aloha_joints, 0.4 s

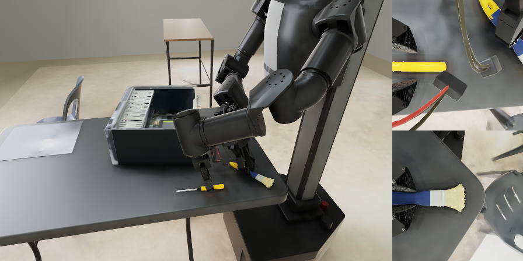R joints -33 -4 77 -90 27 32 73, 203 187 19, -32 38 -87, 77 63 -1, 20. L joints -64 37 -85 -59 -35 -65 -63, 375 234 16, -26 1 -97, 4 100 1, 41. Camera 549 900 709, -15 -82 -55, -98 18 0
[-1.109, 0.638, -1.491, -1.027, -0.609, -1.130, -1.093, 0.44, -0.580, -0.076, 1.339, -1.572, 0.468, 0.565, 1.269, 0.21]

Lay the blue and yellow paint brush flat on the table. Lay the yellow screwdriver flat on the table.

[-1.109, 0.638, -1.491, -1.027, -0.610, -1.131, -1.092, 0.45, -0.593, -0.076, 1.357, -1.551, 0.437, 0.543, 1.237, 0.44]
